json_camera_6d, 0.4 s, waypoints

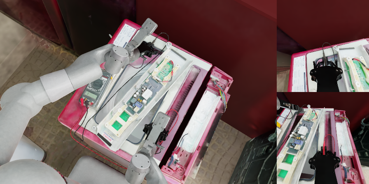R 78 121 1125, 32 -46 83, 91 40 -13, 8. L 48 -191 1229, 49 -33 81, 76 62 -20, 8. Camera 1134, -1 -31 -95
{"right": {"position": [0.078, 0.121, 1.125], "rotation": [0.271, -0.792, -0.547, 0.908, 0.400, -0.128], "gripper": 0.008}, "left": {"position": [0.048, -0.191, 1.229], "rotation": [0.433, -0.712, -0.553, 0.759, 0.619, -0.203], "gripper": 0.008}}

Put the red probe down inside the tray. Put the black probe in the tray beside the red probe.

{"right": {"position": [0.128, 0.113, 1.092], "rotation": [0.281, -0.838, -0.468, 0.901, 0.398, -0.171], "gripper": 0.000}, "left": {"position": [0.023, -0.171, 1.149], "rotation": [0.446, -0.688, -0.573, 0.681, 0.676, -0.282], "gripper": 0.000}}
